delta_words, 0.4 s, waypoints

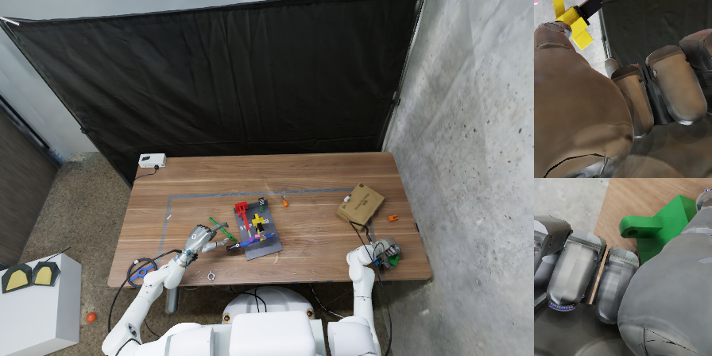R 569 1371 472, 75 50 -44, -51 1 -86, 77, tips -52 -123 233, -50 -215 234, -13 -144 130, 6 -146 130, 25 -150 123. L -193 1212 537, 78 47 40, -1 -65 76, 45, tips -40 136 237, -39 189 236, -12 143 138, 9 144 134, 28 149 125. Camera 1391, -1 83 56, 100 2 0

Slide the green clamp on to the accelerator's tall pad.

R left 1 down 2 tipaway 0 close 44t505489500i505515501 L right 0 tipleft 1 open 2t500501500i500499500r500500500l500500500
